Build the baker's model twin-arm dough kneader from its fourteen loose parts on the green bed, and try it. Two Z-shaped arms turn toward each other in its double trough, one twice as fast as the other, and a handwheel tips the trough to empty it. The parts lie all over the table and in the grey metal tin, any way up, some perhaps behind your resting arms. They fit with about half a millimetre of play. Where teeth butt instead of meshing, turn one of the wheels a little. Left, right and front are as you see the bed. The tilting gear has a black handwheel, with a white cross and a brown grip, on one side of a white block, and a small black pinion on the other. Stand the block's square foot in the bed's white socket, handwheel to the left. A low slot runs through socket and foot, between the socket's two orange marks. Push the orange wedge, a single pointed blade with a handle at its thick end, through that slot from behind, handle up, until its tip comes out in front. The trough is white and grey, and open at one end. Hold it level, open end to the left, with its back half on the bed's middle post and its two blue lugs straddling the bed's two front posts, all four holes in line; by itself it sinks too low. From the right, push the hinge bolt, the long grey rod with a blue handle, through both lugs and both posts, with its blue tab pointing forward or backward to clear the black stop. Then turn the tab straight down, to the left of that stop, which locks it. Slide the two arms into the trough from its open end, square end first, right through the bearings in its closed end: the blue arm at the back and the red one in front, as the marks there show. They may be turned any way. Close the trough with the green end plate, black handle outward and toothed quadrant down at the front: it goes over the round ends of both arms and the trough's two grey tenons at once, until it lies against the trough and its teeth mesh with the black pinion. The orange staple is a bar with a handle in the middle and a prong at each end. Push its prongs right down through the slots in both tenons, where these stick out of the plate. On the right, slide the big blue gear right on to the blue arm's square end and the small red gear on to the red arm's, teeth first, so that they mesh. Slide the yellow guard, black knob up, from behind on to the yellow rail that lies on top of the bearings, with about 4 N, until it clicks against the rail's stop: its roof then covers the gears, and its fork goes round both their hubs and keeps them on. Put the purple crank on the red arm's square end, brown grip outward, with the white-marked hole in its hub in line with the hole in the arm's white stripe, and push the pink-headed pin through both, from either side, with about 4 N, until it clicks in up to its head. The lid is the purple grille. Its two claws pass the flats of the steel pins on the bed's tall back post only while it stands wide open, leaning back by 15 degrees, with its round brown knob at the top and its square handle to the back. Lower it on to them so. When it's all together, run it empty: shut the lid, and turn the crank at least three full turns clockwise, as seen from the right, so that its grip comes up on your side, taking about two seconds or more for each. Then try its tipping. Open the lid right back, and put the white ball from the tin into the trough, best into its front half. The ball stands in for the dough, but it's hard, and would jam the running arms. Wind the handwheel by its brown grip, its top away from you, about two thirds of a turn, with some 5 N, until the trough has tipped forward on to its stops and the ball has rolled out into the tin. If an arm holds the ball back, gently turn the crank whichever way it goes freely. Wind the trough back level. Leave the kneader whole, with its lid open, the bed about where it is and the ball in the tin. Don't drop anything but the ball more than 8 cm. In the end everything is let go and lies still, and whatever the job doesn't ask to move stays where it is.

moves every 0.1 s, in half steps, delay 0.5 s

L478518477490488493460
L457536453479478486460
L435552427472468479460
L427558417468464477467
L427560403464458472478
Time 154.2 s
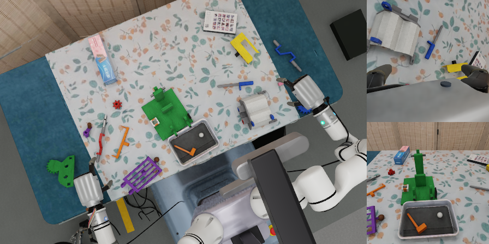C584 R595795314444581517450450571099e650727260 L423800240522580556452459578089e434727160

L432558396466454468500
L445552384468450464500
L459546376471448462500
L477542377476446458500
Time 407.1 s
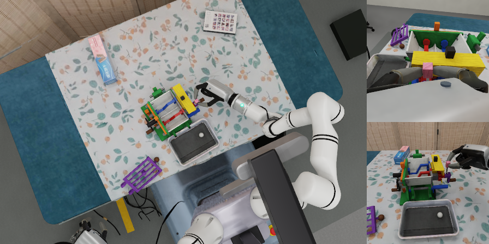C584 R513807307419534452447494585012e611741288 L417807193491579560421458544035e446740142

R502514496
R502514496
R500514497
R500512497
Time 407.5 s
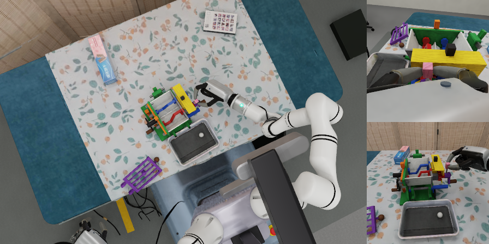C584 R513808307419534452447494585012e610742287 L417807193491579560421458544035e446740142

R500500500500500500492
hold
R502500499
hold
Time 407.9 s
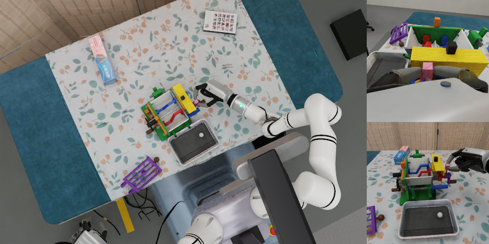C584 R512809307419534452447494585012e610743287 L417807193491579560421458544035e446740142

hold
hold
hold
hold
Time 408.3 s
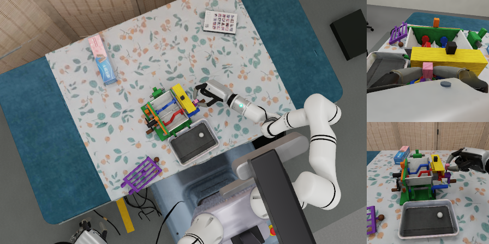C584 R512809307419533452447494585012e610743287 L417807193491579560421458544035e446740142

hold
R503498498498498497492
R505496494495498494492
R504496495496498495492
R500498497
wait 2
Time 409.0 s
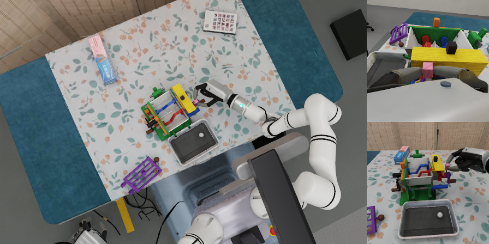C584 R513809307419534452447495585012e610742287 L417807193491579560421458544035e446740142

hold
hold
hold
hold
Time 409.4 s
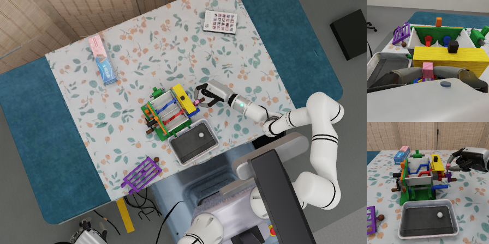C584 R513808307420535451447498585012e610740288 L417807193491579560421458544035e446740142

hold
R505498504503500500492
R512498506
R516498508504502502492
R517500510504502502492
R513500508
R513502508504500502492
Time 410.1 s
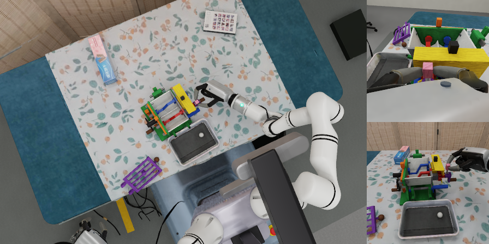C584 R514808306421535450446497584012e611740288 L417807193491579560421458544035e446740142

R514500509
R513502508504502502492
R508502504
R506502505
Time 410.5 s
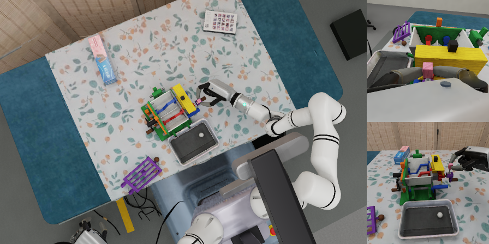C584 R516808307420535451446495584012e612740287 L417807193491579560421458544035e446740142

R505502504
R504502505
R504502505
R504502505
